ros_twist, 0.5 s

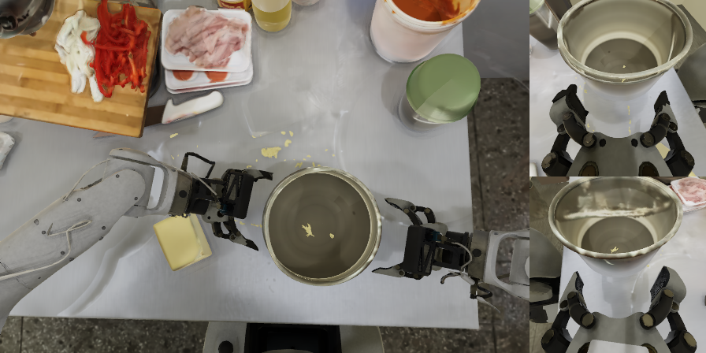R 294 -141 116, 17 88 -43, 98 -19 0, 120. L 331 57 117, -15 -88 -45, -98 18 -1, 120. Camera 299 5 855, 13 7 -99, 1 -100 -7

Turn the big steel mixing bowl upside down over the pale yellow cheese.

right_twist: {linear: {x: 0.004, y: 0.046, z: -0.074}, angular: {x: 0.01, y: 0.00, z: -0.04}}
right_gripper: {position: 0.116}
left_twist: {linear: {x: -0.004, y: -0.047, z: -0.072}, angular: {x: -0.03, y: 0.01, z: -0.05}}
left_gripper: {position: 0.116}
